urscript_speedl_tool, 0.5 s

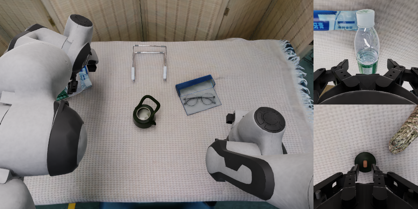R 250 788 167, 0 100 0, 99 0 -16, 29. L -391 778 445, -45 87 -20, 39 -1 -92, 85. Camera 852, -2 91 41, 100 2 0

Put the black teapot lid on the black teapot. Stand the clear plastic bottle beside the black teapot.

speedl(in_tool([0.000, 0.000, 0.040, 0.00, 0.00, -0.03]), a=5) # right
rq_move(254) # right
speedl(in_tool([-0.001, 0.001, 0.072, 0.00, 0.00, 0.00]), a=5) # left
rq_move(1) # left
